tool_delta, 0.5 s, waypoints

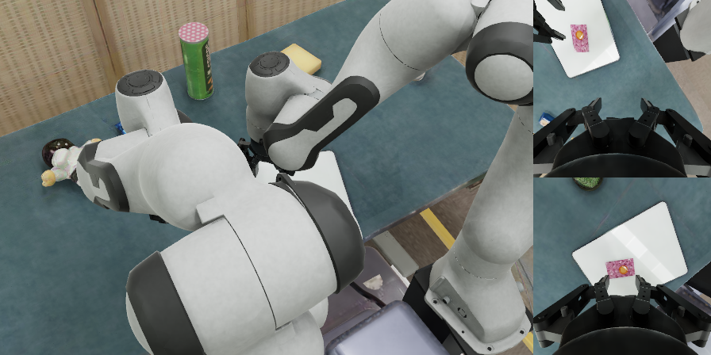R 4 1017 732, 0 100 0, 95 0 -30, 52. L -190 937 609, 0 100 1, -16 1 -99, 76. Camera 1121, 0 82 58, 100 0 0

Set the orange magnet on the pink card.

R499501499499500500500 L499500500499500499501
